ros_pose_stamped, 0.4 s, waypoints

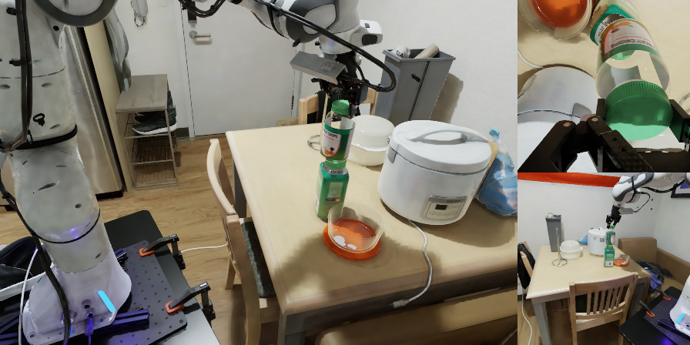R 663 -62 346, 30 2 -95, -6 100 0, 60. Camera 42 -596 680, 46 68 -56, 83 -55 1
pose: {position: {x: 0.6633, y: -0.0624, z: 0.3460}, orientation: {x: -0.031, y: 0.988, z: 0.006, w: 0.153}}
gripper: {position: 0.0596}

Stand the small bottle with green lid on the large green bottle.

pose: {position: {x: 0.6665, y: -0.0660, z: 0.3428}, orientation: {x: -0.030, y: 0.986, z: 0.004, w: 0.165}}
gripper: {position: 0.0200}
